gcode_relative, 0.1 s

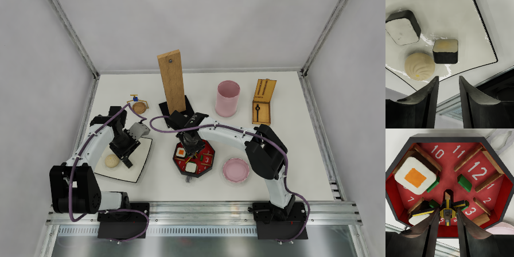R 230 27 79, 20 13 -97, 52 -86 -1, 21. L 208 314 99, 5 -6 -100, -71 -70 1, 27. Camera -160 2 970, 49 3 -87, 0 -100 -3

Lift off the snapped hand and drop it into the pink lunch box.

T1 G91 G1 X-0.3 Y-0.1 Z0.6 A0.0 B0.0 C0.0 S0.0
T2 G91 G1 X0.0 Y0.0 Z0.0 A0.0 B0.0 C0.0 S27.3
